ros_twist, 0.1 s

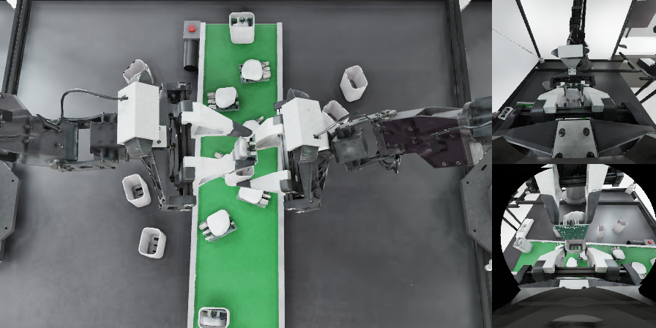R 35 -8 142, -7 88 -47, 100 8 -1, 42. L 33 -10 237, 7 -96 -29, -100 -7 -1, 34. Camera -155 -24 817, 28 2 -96, 0 -100 -2

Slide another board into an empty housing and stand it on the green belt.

right_twist: {linear: {x: 0.000, y: 0.000, z: 0.000}, angular: {x: 0.00, y: 0.00, z: 0.00}}
right_gripper: {position: 0.000}
left_twist: {linear: {x: 0.000, y: 0.000, z: 0.000}, angular: {x: 0.00, y: 0.00, z: 0.00}}
left_gripper: {position: 0.000}
